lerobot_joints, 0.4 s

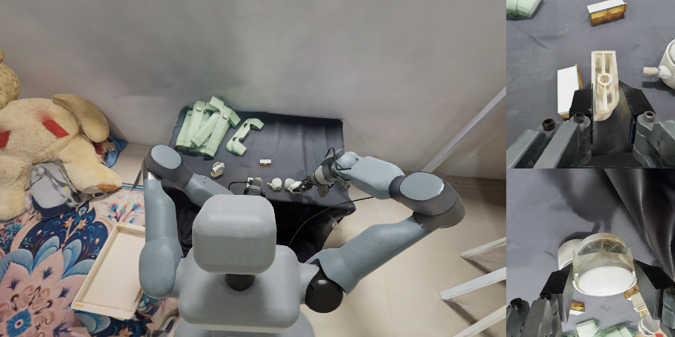R joints -98 -45 41 105 -80 19 31, 464 -208 73, 18 48 -86, -79 59 16, 50. L joints -38 -76 94 -122 -121 -24 -79, 484 -28 51, 82 -9 -56, -18 -98 -11, 19. Camera -165 -42 1115, 57 3 -82, 4 -100 0
{"right_j1.pos": -98.3, "right_j2.pos": -45.1, "right_j3.pos": 40.5, "right_j4.pos": 105.1, "right_j5.pos": -80.3, "right_j6.pos": 19.3, "right_j7.pos": 30.8, "right_grip.pos": 49, "left_j1.pos": -38.4, "left_j2.pos": -76.2, "left_j3.pos": 94.1, "left_j4.pos": -121.6, "left_j5.pos": -120.5, "left_j6.pos": -24.0, "left_j7.pos": -79.5, "left_grip.pos": 19}

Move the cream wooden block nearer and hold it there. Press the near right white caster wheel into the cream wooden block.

{"right_j1.pos": -100.2, "right_j2.pos": -48.6, "right_j3.pos": 45.4, "right_j4.pos": 103.1, "right_j5.pos": -67.0, "right_j6.pos": 27.2, "right_j7.pos": 31.8, "right_grip.pos": 7, "left_j1.pos": -47.5, "left_j2.pos": -68.3, "left_j3.pos": 101.9, "left_j4.pos": -127.4, "left_j5.pos": -113.7, "left_j6.pos": -11.7, "left_j7.pos": -65.9, "left_grip.pos": 0}
